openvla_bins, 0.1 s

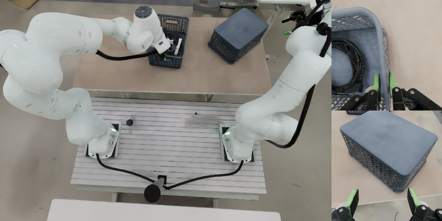R 664 -470 989, -79 11 60, 13 -93 35, 82. L -10 -305 993, 23 22 95, -16 97 -18, 18. Camera 933, 0 -35 -94

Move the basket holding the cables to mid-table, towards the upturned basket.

128 128 128 128 128 128 255 127 127 127 129 127 129 184
